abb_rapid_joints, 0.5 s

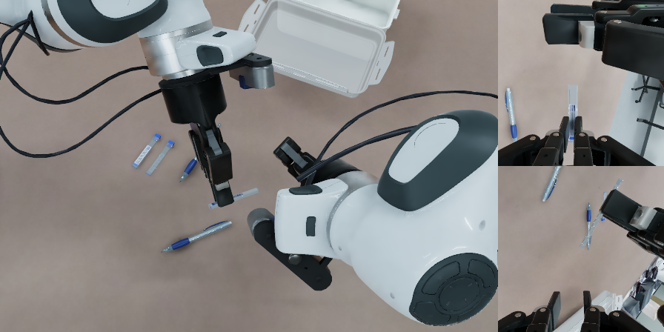R joints 50 0 10 -143 -92 155 3, 309 -70 172, 66 28 -70, 39 68 63, 29. L joints 3 38 -57 -111 -13 117 22, 255 26 173, -66 -24 -71, -65 -29 71, 10. Camera 0 -3 799, 43 -1 -90, 0 -100 1
T_ROB_R: MoveAbsJ [50.4,-0.3,10.0,-142.9,-92.3,155.5,3.0], vmax, fine, tool0;
T_ROB_R: g_MoveTo 29.3;
T_ROB_L: MoveAbsJ [3.1,37.5,-57.0,-110.6,-13.1,116.5,22.0], vmax, fine, tool0;
T_ROB_L: g_MoveTo 10.0;

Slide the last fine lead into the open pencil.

T_ROB_R: MoveAbsJ [52.2,3.0,11.9,-139.8,-89.7,153.8,3.0], vmax, fine, tool0;
T_ROB_R: g_MoveTo 28.8;
T_ROB_L: g_MoveTo 8.9;
